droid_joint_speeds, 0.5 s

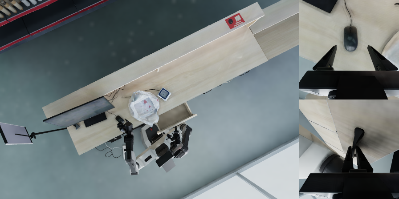R joints 103 124 -29 47 -33 52, 79 -267 -85, 70 -51 -50, 52 -12 85, 10. L joints -33 129 -117 47 27 -34, 454 134 67, 68 13 -72, 19 -98 0, 83. Camera 374 -134 1548, 7 -6 -100, -61 -79 0

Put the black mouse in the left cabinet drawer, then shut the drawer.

[0.01, 0.00, -0.01, 0.01, 0.01, 0.00, 1.00, 0.00, 0.00, 0.00, 0.00, 0.00, 0.00, 0.23]
